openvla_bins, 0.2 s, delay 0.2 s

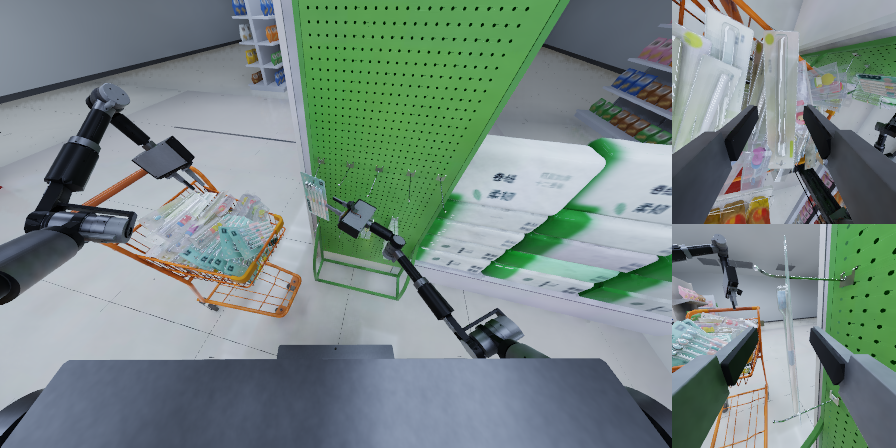R -15 -85 755, -83 -51 23, 54 -61 59, 44. L -541 -151 726, 36 60 71, 92 -33 -20, 39. Base. Camera 1358, 0 -64 -77

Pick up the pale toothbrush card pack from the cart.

127 135 126 118 127 127 137 131 134 136 127 128 128 125 128 128 128
